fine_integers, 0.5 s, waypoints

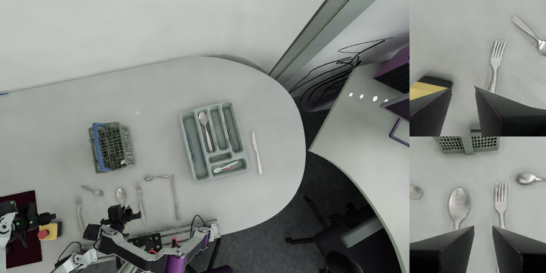R 195 35 103, 35 0 -94, 0 -100 0, 23. L 223 376 129, -9 0 -100, 7 -100 0, 25. Camera 348 -358 1094, 10 -2 -99, -20 -98 0
19544,3454,10320,-30879,27,-5546,2287,22284,37645,12865,31348,1147,-1376,2536

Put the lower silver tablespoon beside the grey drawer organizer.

26921,-14883,10841,-30871,-343,-5438,2420,22261,37660,12859,31359,1144,-1399,2576
